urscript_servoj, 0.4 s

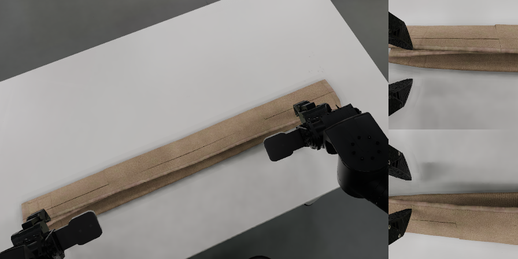R joints 14 -36 14 -103 65 25 57, 354 -403 34, 34 -20 -92, 94 -1 35, 48. L joints -19 48 -65 -114 -32 58 -41, 369 222 36, 35 -1 -94, -94 0 -35, 48. Camera 124 -4 953, 33 -16 -93, -43 -90 0
servoj([0.2405, -0.6360, 0.2427, -1.7959, 1.1361, 0.4400, 0.9898]) # right
rq_move(127) # right
servoj([-0.3309, 0.8401, -1.1317, -1.9828, -0.5627, 1.0164, -0.7158]) # left
rq_move(127) # left

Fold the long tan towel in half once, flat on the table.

servoj([0.5051, -0.6909, 0.1209, -2.0578, 1.1449, 0.5128, 0.9572]) # right
rq_move(126) # right
servoj([-0.2251, 0.9511, -1.1576, -2.2518, -0.6615, 1.1839, -0.6974]) # left
rq_move(126) # left
